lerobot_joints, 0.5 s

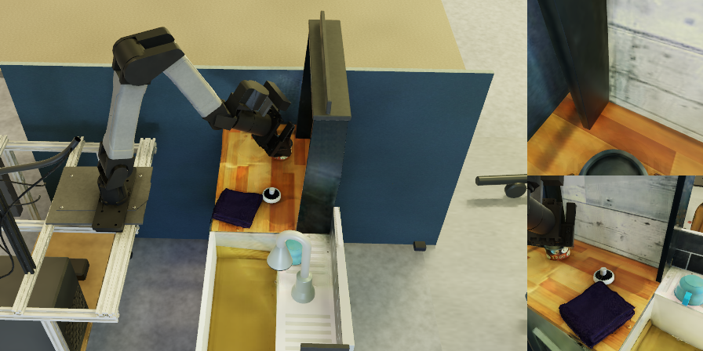R joints 27 108 45 28 0 0, 393 203 125, 73 38 -57, 47 -88 0, 74. Camera 379 -948 1184, -2 70 -71, 100 3 0
{"j1.pos": 27.2, "j2.pos": 108.4, "j3.pos": 45.3, "j4.pos": 28.2, "j5.pos": -0.5, "j6.pos": -0.4, "grip.pos": 100}

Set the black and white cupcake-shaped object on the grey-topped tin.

{"j1.pos": 27.3, "j2.pos": 93.9, "j3.pos": 41.4, "j4.pos": 17.5, "j5.pos": -0.3, "j6.pos": -0.2, "grip.pos": 100}
